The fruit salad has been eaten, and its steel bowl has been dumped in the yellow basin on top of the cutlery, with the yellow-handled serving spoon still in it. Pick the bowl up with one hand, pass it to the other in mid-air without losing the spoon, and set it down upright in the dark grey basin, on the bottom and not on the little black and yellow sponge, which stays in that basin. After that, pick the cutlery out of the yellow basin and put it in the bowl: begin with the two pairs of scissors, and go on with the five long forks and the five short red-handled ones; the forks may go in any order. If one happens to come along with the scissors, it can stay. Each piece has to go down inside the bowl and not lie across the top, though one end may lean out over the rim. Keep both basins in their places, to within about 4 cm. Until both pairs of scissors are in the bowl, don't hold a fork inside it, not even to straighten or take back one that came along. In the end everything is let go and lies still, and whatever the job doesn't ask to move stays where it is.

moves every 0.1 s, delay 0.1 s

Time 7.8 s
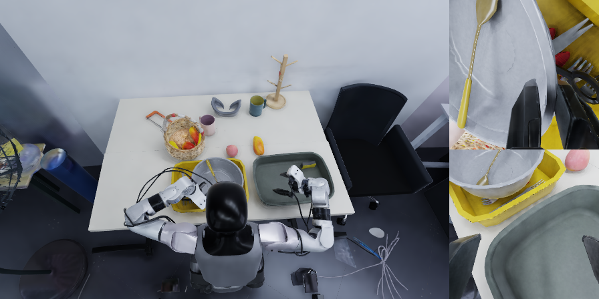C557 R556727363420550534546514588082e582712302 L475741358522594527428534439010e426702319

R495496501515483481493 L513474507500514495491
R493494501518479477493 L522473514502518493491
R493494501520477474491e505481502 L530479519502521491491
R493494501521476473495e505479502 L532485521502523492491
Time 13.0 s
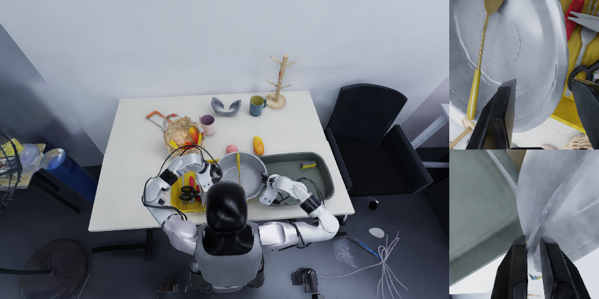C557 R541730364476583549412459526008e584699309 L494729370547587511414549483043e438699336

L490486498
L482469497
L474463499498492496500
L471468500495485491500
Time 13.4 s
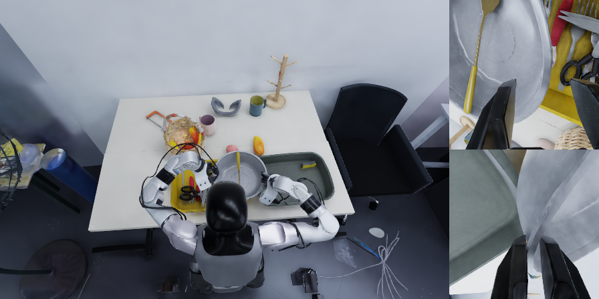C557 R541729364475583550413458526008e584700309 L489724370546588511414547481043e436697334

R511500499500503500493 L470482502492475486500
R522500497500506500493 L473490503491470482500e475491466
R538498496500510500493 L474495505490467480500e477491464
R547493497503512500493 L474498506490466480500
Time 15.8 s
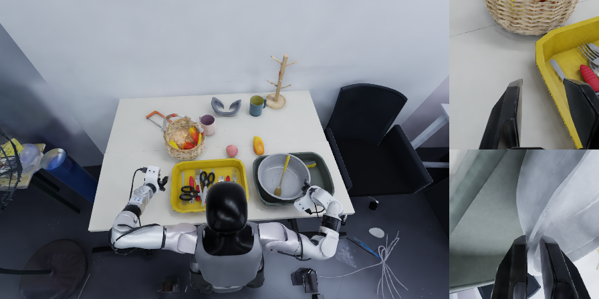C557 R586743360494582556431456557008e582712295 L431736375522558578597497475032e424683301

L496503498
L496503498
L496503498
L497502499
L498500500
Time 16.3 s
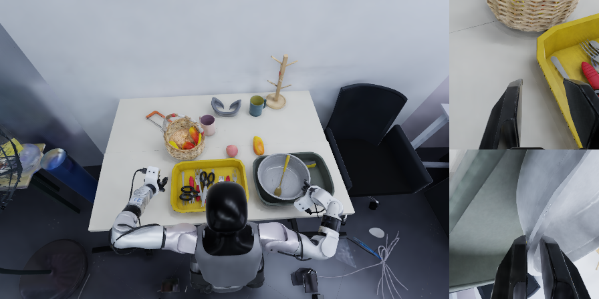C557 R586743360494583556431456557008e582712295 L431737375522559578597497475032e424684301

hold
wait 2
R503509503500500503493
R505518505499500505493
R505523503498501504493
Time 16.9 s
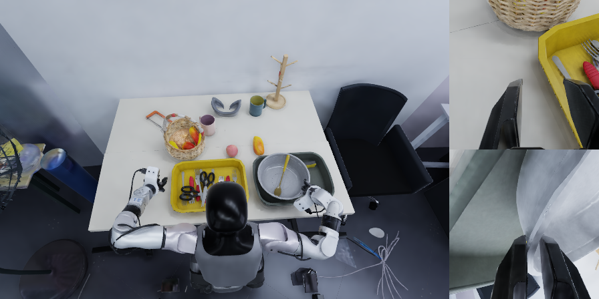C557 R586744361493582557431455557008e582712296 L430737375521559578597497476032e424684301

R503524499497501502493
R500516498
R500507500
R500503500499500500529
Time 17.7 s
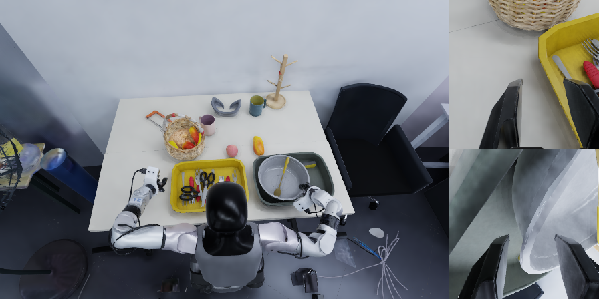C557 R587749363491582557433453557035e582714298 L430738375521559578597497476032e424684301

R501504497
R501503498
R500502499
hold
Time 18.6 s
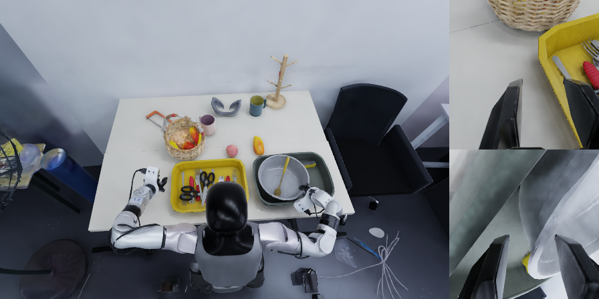C557 R588750362491583555433455558035e582714297 L430737375521559578597497476032e424683301

R501453488501499500492
R489445489502498501492
R461459497500493500495
R443475506499490499500
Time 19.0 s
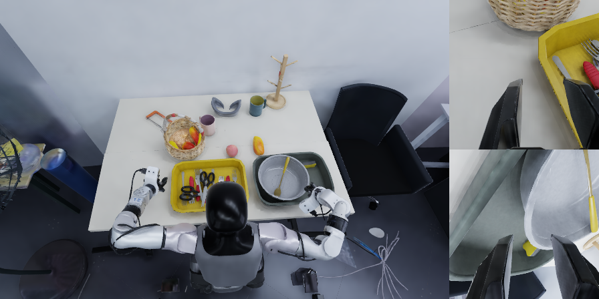C557 R588738356493585552431458559028e584706294 L430737375521559578597497476032e424683301

R428493510497488498500
R424503508494488497500
R421508507493488496500
R421511506492488496500
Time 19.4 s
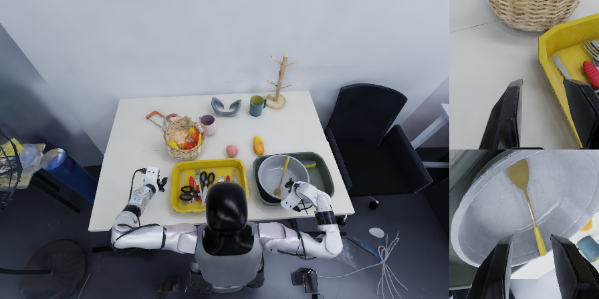C557 R564734359489587548421463548028e584703297 L430737375521559578597497476032e424683301

R422515504491489496500
R425519501489491497500
R428529495484492496500
R429534493482490493500
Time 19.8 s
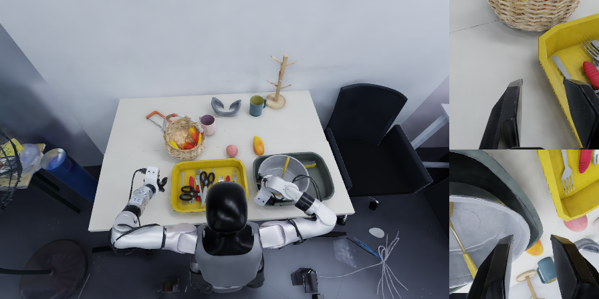C557 R534733362483589543412467535028e580699317 L430737375521559578597497476032e424683301

R435524500487490489500e445519568
R436519506490491489500e439500558
R435517508492491490500
R432517509492491491500
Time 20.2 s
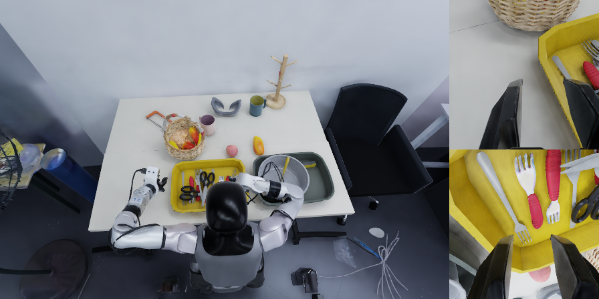C557 R507739361485595526405479523028e560708340 L430737375521559578597497476032e424683301

R437513512494492492500
R442510513495492493500e436478515
R458517511496495495500e453482506
R471525510497497497500
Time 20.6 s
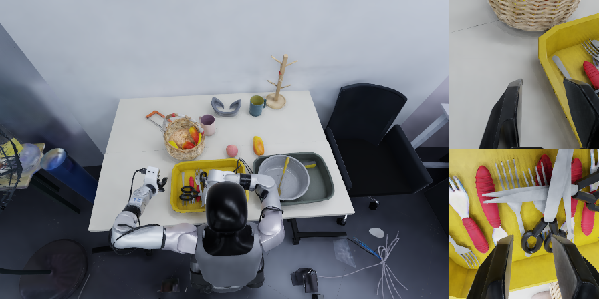C557 R484743363490598518401488512028e537706348 L430737375521559578597497476032e424683301

R487520507
R494507506
R499499504
R498497502
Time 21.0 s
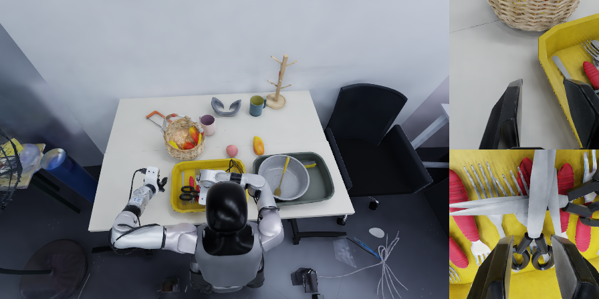C557 R479750364493599515401491511028e530705348 L430737375521559578597497476032e424683301

R497497502
R497497502
R497497502
R498497502
R499498502
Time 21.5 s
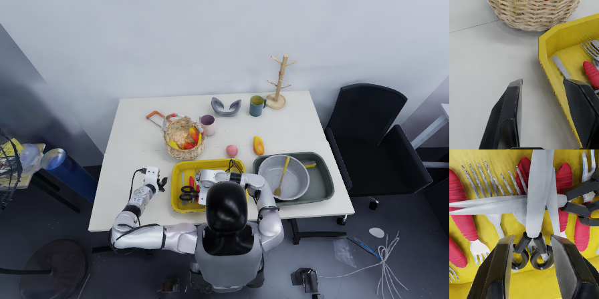C557 R479750364492598516401491511028e530705348 L430737375521559578597497476032e424683301

hold
hold
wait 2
R499509503
R497519506501501501500
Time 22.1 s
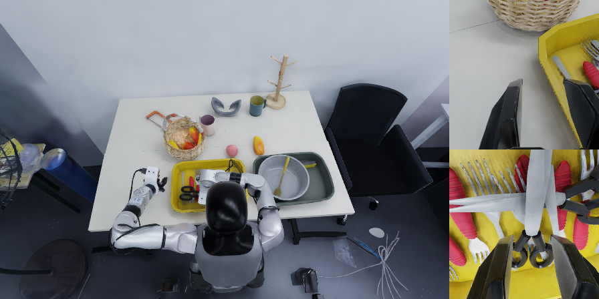C557 R478749365492598516401490511028e529705348 L430737375521559578597497476032e424683301

R499523507
R501522505
R502515503
R502510501
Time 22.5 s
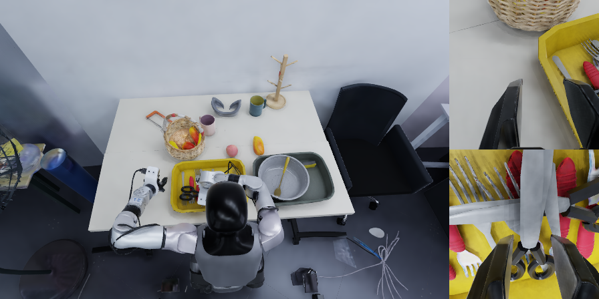C557 R477755366491598517401489512028e528707347 L430737375521559578597497476032e424683301

R502506501500500499495
R502504500500500499495
R502504499
R502503499
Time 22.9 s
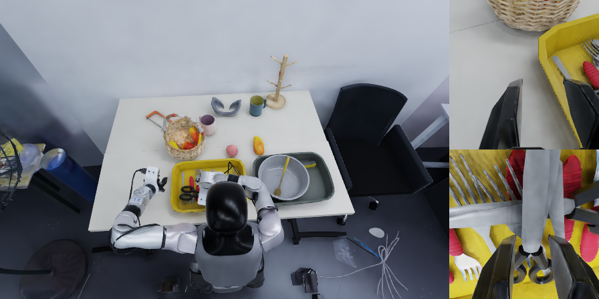C557 R477757367491598517401489512024e527707347 L430737375521559578597497476032e424683301

R502503499499499499477e500496501
R501503499499499500477e500495501
R500502498499500500486
R500502498499501500485
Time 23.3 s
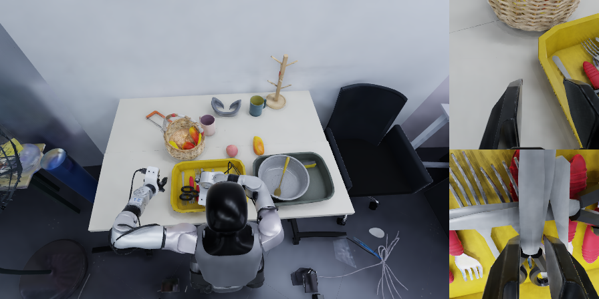C557 R478757367491598518401489511016e527707347 L430737375521559578597497476032e424683301

R500502498499500500485
R500501498
R500493498
R500485499
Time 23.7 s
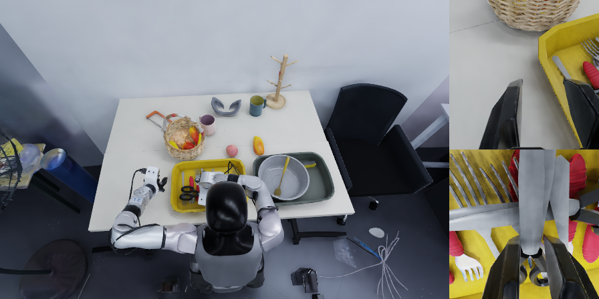C557 R478757367491598517401489512016e528706347 L430737375521559578597497476032e424683301

R500477499
R498469503
R498476503
R498486503
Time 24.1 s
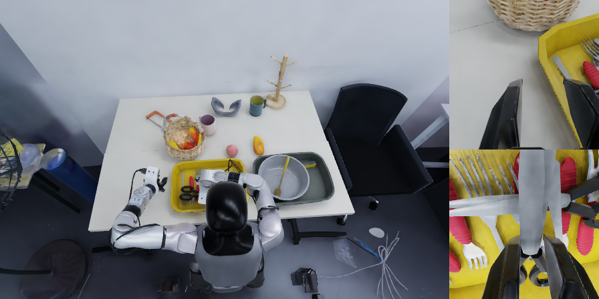C557 R478752366492598515401490510016e528704348 L430737375521559578597497476032e424683301

R499492503
R499493504
R499493504
R499493504
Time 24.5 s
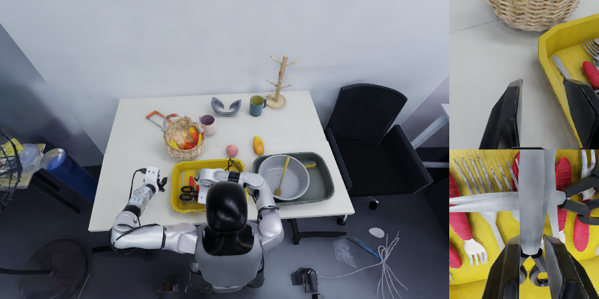C557 R478750366492599515401490510016e528703348 L430737375521559578597497476032e424683301

R499495503
R499497503
R499498502
hold
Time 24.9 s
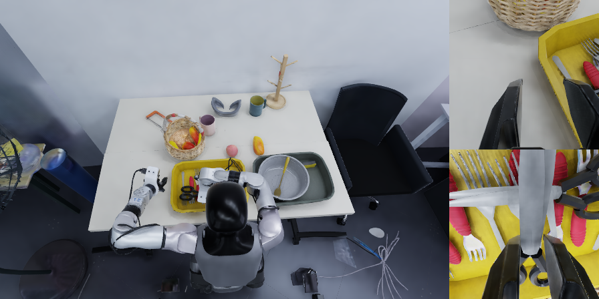C557 R478749366491598516401489511016e528702348 L430737375521559578597497476032e424683301

hold
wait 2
R503485500
R507470499
R525466498499504500490
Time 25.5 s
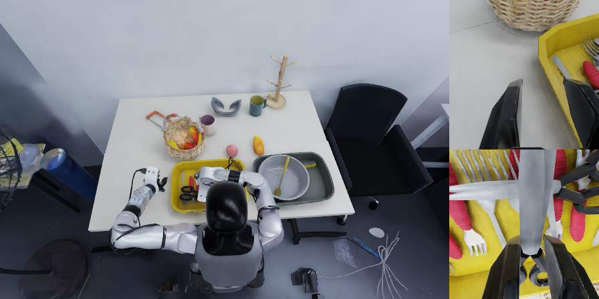C557 R478746367492598517401490511016e530701348 L430737375521559578597497476032e424683301

R540472494498507499490
R557484494497510498490e551482497
R562493490496510499490e555482491
R568500489495511498490
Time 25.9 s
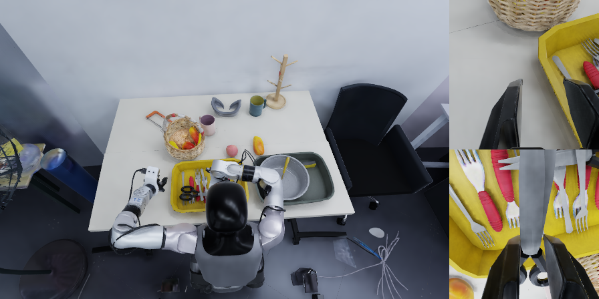C557 R494736369495598518403491522016e543695349 L430737375521559578597497476032e424683301

R567503487494511498490
R568502489494511498490
R568500491495511498490
R567498492496510498490e538486464
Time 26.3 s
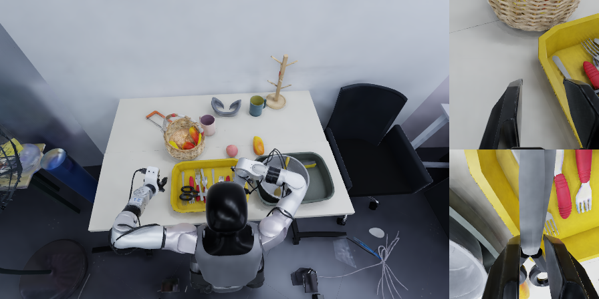C557 R523736368502599513408497540016e565690339 L430737375521559578597497476032e424683301

R567499492496510498490e531486463
R569501491495511498490
R570503492494512499490
R568507493495512499490
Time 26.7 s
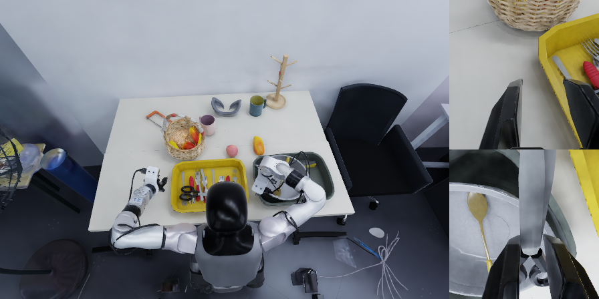C557 R544734367506599510414500550016e575686329 L430737375521559578597497476032e424683301

R566510494495512499490
R551524495496508499490
R540535496498505499490
R523538496498503499490
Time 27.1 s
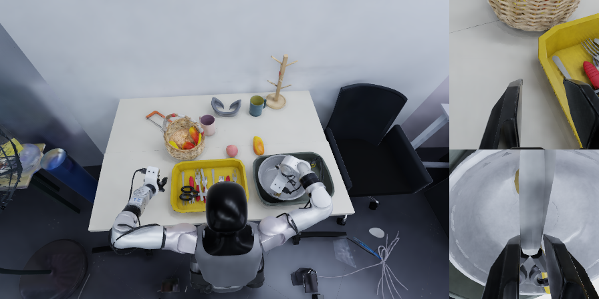C557 R564739367507600506420502560016e578686323 L430737375521559578597497476032e424683301

R513534497
R506521498
R507511497
R506505497
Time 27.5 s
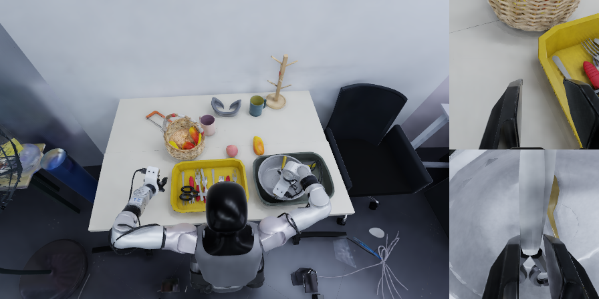C557 R567748367507600505420503560016e578689324 L430737375521559578597497476032e424683301

R505504496
R505504496
R505504496
R504503497
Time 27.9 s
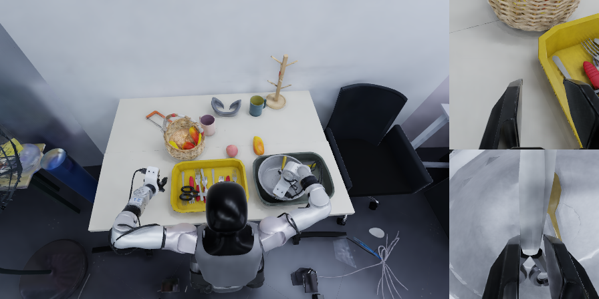C557 R567748367507600505421503561016e578690324 L430737375521559578597497476032e424683301

R503502498
R502501499
hold
hold
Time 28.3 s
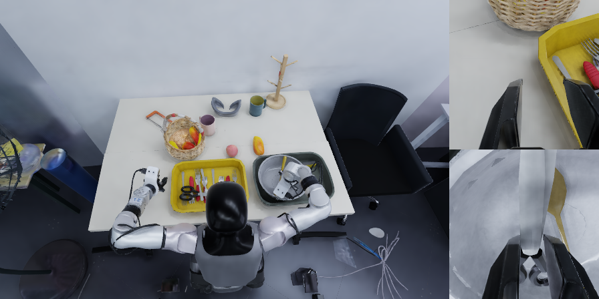C557 R568749366508600504421504562016e578690324 L430737375521559578597497476032e424683301

hold
hold
R500500500500499500525
R500500500500499500525
R500499500500500500520
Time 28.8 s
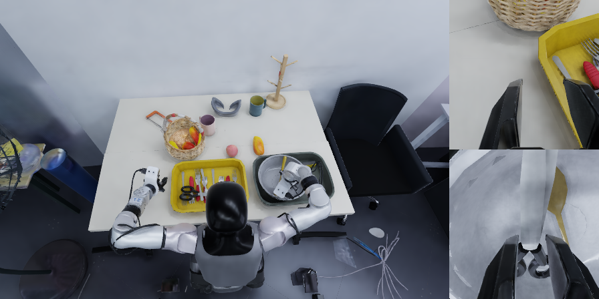C557 R568749366508600504421504562028e578690324 L430737375521559578597497476032e424683301

hold
R497484500
R494468500
R472461500500504504540
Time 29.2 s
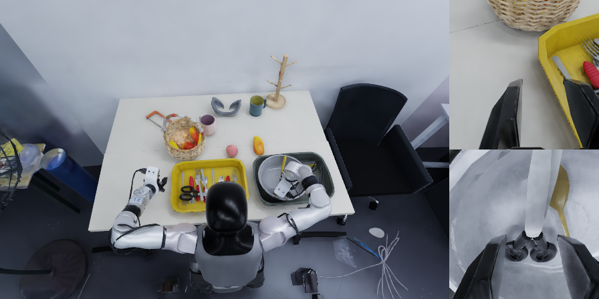C557 R569746366510599504422505562039e578689324 L430737375521559578597497476032e424683301

R451465499498507508540
R432482498497513511529
R425496498496517513510
R420505498496520514500
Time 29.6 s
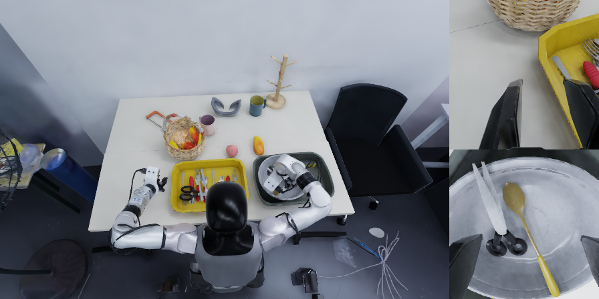C557 R553736366502600502428500569080e577686325 L430737375521559578597497476032e424683301

R420506498496522514500
R420505499496522514500
R422505499496522514500
R423504501497522514500
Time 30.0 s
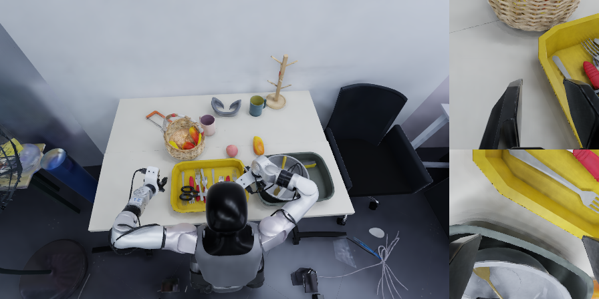C557 R521739365484599497449495586081e566691338 L430737375521559578597497476032e424683301

R423504501497523514500
R423503502498523514500
R425503504498524513500
R426503504497523513500
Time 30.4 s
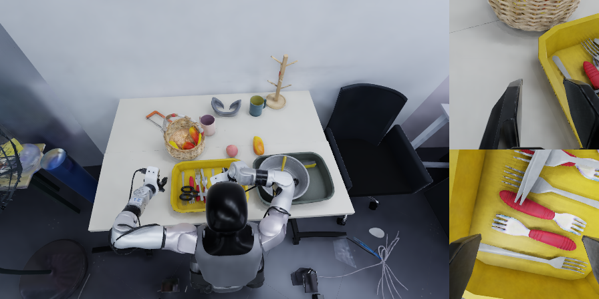C557 R496742363470595498469492595081e550698347 L430737375521559578597497476032e424683301

R425503505497523513500
R430502506497522513500
R435502507498521512500
R452511510499516509500
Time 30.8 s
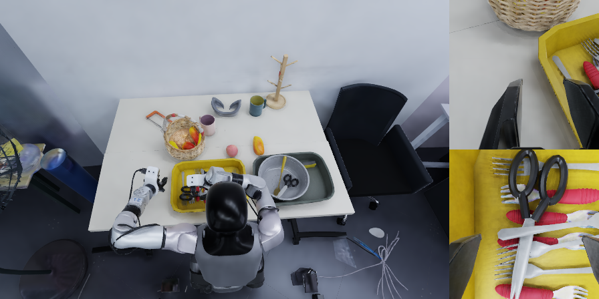C557 R470744362455590501495496600081e528707347 L430737375521559578597497476032e424683301

R465521509500511505500
R482516508502505503500
R490505504
R496497501
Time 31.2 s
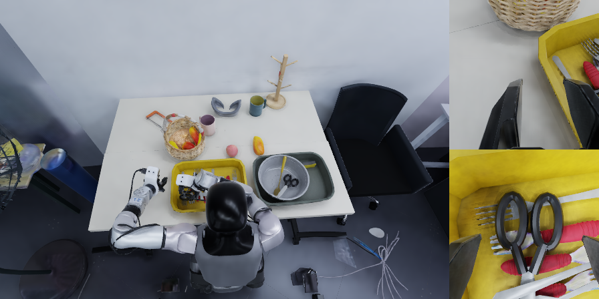C557 R459750364451587506509498600081e517711342 L430737375521559578597497476032e424683301

R496497500
R496497499
R495497498
R496497498
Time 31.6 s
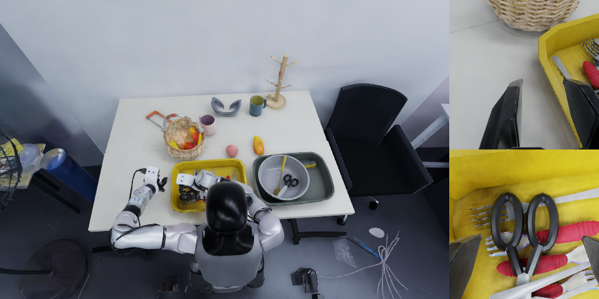C557 R459750365451587507509497600081e517711342 L430737375521559578597497476032e424683301

R497498498
R498498498
hold
hold
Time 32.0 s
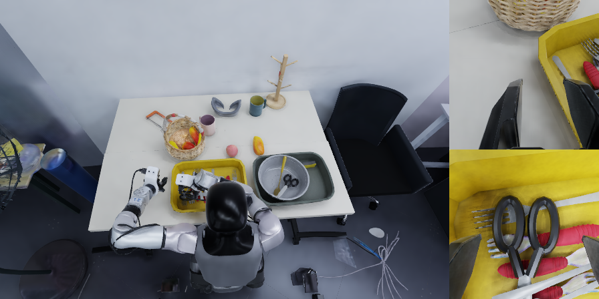C557 R459749364450586507508496600081e517711342 L430737375521559578597497476032e424683301

hold
hold
R499512500
R497523499500499500500
R496528500
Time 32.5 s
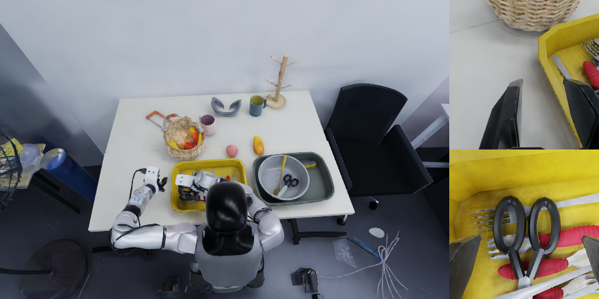C557 R458751364450586507507496600081e517712341 L430737375521559578597497476032e424683301

R497524502
R498516502
R499511501
R500506500499501500493
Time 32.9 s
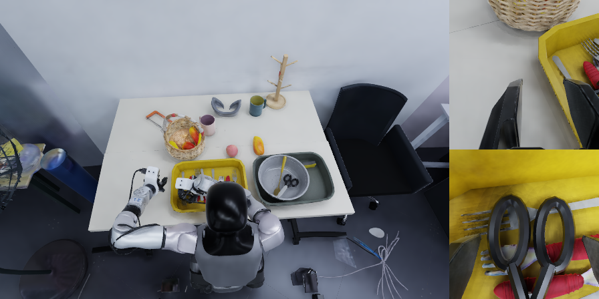C557 R457758364450586507507496600081e516714339 L430737375521559578597497476032e424683301

R500505499499500500493
R501503499
R501502499
R501503499499500500460
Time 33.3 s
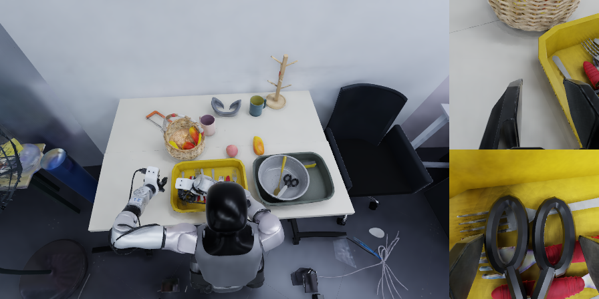C557 R457758365450586507507496600075e515714339 L430737375521559578597497476032e424683301

R501503499499500500460
R501503499499500500460
R501504499499501499460
R502503499499501499460
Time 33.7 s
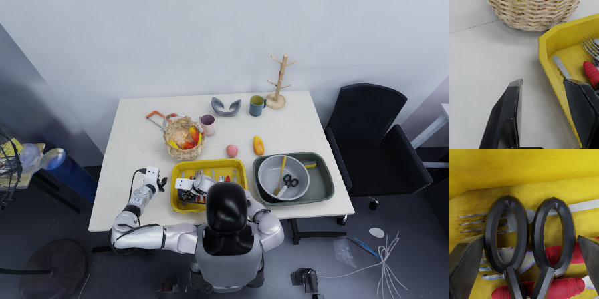C557 R456758365449586507507496600073e515714339 L430737375521559578597497476032e424683301

R502503499
R501497499499501503490
R500491500500501507490
R495479499501500515490
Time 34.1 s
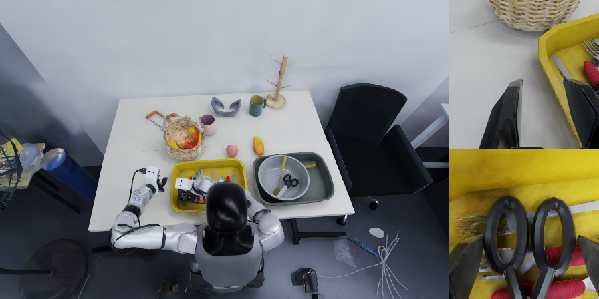C557 R457758365448585507507496600073e516715339 L430737375521559578597497476032e424683301

R491469500503500520490
R485458500504499526490
R482452500505498528490
R482451501506498529490
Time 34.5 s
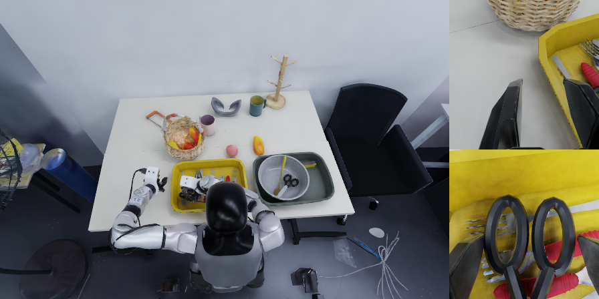C557 R457751365430571509510497599073e524721339 L430737375521559578597497476032e424683301

R483451501506498529490
R486457501505499525490
R488462502505499521490
R491472501504499513490
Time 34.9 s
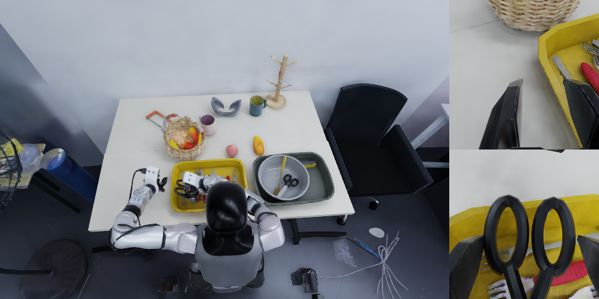C557 R454742365415552510510497599073e529725338 L430737375521559578597497476032e424683301

R494481501503499508490
R496486500502499505490
R496488500501499504490
R496488500501499504490
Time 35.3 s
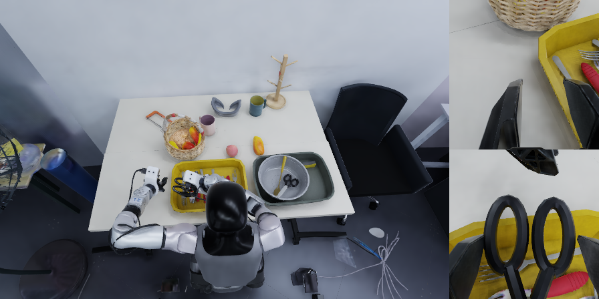C557 R453739365412547511510496599073e529726337 L430737375521559578597497476032e424683301

R496489500501499504490
R497491499501499503490
R497493499
R498496499
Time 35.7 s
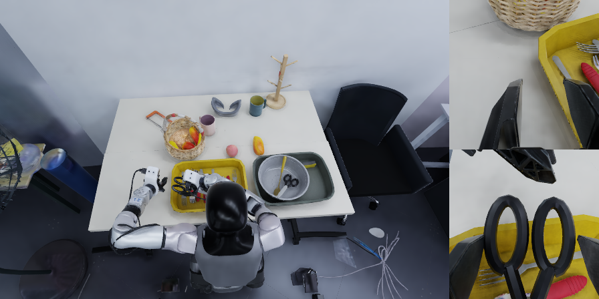C557 R453737365411545511510496599073e529726337 L430737375521559578597497476032e424683301

hold
hold
hold
R509495501502497496490
R518490501504493492490
